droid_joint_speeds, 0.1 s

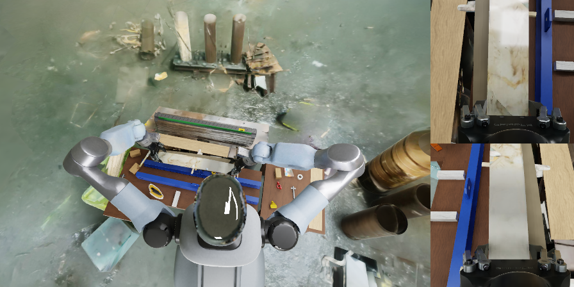R joints -128 -45 75 116 75 -25 -15, 376 -42 586, 6 49 -87, 99 -15 -2, 66. L joints 106 44 -37 -91 -50 -10 48, 432 340 590, -4 -26 -96, -99 15 0, 66. Camera -101 0 1794, 46 3 -88, 4 -100 -2

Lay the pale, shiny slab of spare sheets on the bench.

[0.13, -0.01, -0.22, 0.56, 0.26, 0.03, 0.59, 0.75, -0.56, -0.47, 0.35, -0.54, 0.44, 0.22, -0.02, 0.76]
